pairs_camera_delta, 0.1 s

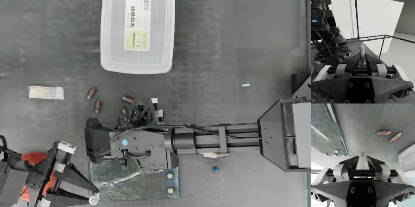R 14 63 834, 35 -3 94, -11 -99 1, 23. L -123 176 711, 93 35 8, -35 93 -3, 15. Camera 859, 8 -1 -100

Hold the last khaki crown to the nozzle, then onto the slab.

R: position x=+3 y=+0 z=+14 rotation rx=+0.1 ry=+1.2 rz=-0.1 grip=+1 | L: position x=+0 y=+0 z=+0 grip=-15
